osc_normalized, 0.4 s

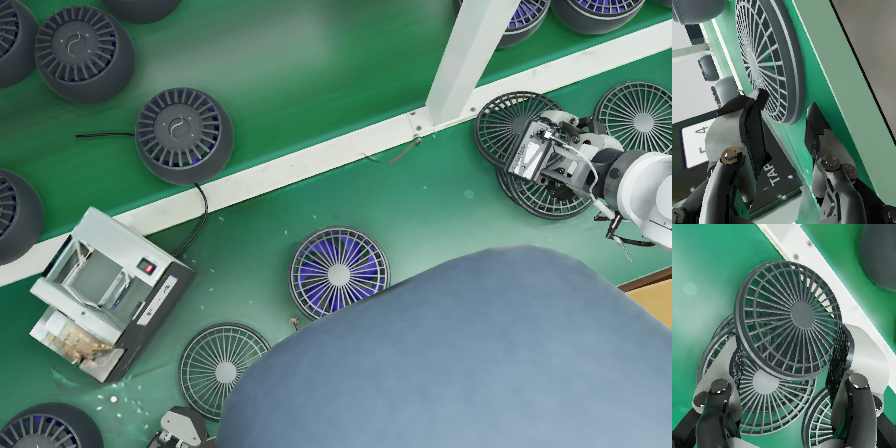R 324 -333 97, 62 23 -75, 65 -68 34, 64. L 162 233 23, 52 -71 -47, -28 38 -88, 25. Camera 182 15 1024, 15 -6 -99, -38 -93 0

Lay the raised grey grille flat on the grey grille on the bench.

[-0.022, 0.138, 0.000, -0.310, -0.143, -0.153, 0.24, 0.000, 0.000, 0.000, 0.000, 0.000, 0.000, 0.56]
